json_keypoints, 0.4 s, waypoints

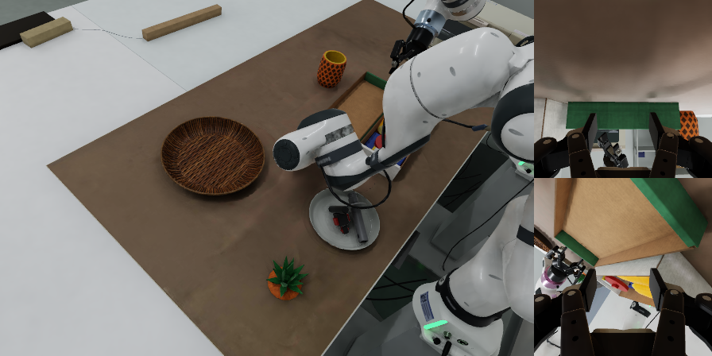R 501 -118 93, -13 76 -63, -68 -53 -51, 56. L 512 225 28, 8 -87 -49, 100 9 -1, 59. Camera 237 973 761, 33 -52 -79, -74 -66 13
{"right": {"points": [516.5, -209.8, 169.0, 527.1, -97.8, 112.5, 475.4, -138.5, 73.7]}, "left": {"points": [502.8, 328.7, 87.2, 551.6, 228.5, 27.7, 473.1, 221.1, 28.2]}}

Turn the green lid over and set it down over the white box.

{"right": {"points": [549.7, -272.8, 152.2, 576.0, -163.9, 94.5, 501.3, -178.6, 83.9]}, "left": {"points": [501.7, 328.4, 89.0, 550.3, 228.1, 29.5, 471.7, 220.8, 29.9]}}
